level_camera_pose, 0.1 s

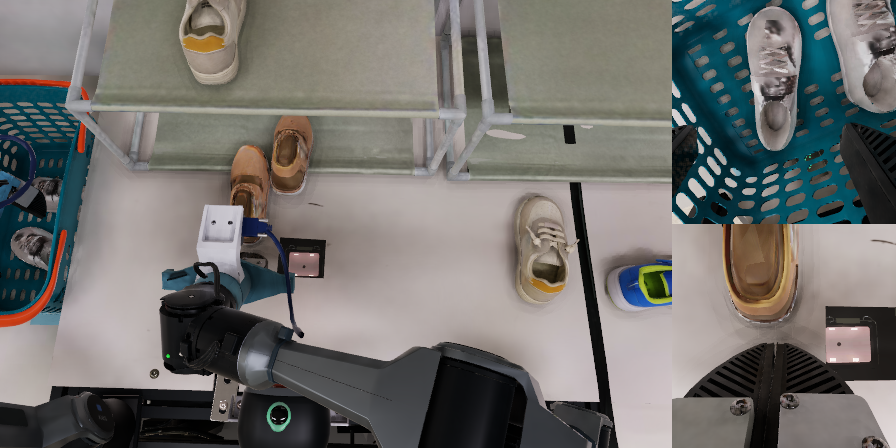R -125 666 142, 1 88 47, 100 0 -2, 0. L -497 707 183, -7 100 4, 46 0 89, 95. Camera 846, 0 96 29, 100 0 0
R469666286501588547600500498000 L376677296493600504546500589095

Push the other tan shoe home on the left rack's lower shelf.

R467667284502589545600499497000 L376677296493600504546500589096
